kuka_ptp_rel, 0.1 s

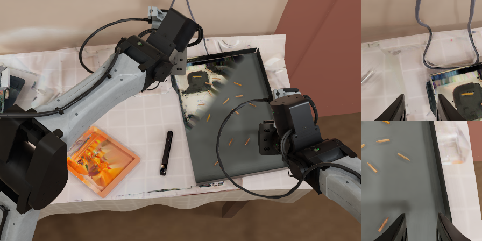R joints 21 75 38 -20 11 15, 305 -228 68, 57 1 -82, 4 -100 1, 29. L joints -38 127 108 -39 -19 -30, 470 15 106, 60 -5 -80, -5 -100 2, 30. Camera 4 -4 859, 38 -2 -93, -1 -100 2

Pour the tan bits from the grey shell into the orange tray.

R: PTP_REL {A1 -1.68, A2 -0.31, A3 -1.28, A4 1.85, A5 -1.29, A6 -1.55}
R: GRIP(29.6)
L: PTP_REL {A1 -0.45, A2 0.98, A3 1.23, A4 -0.57, A5 -0.74, A6 -1.34}
L: GRIP(29.8)
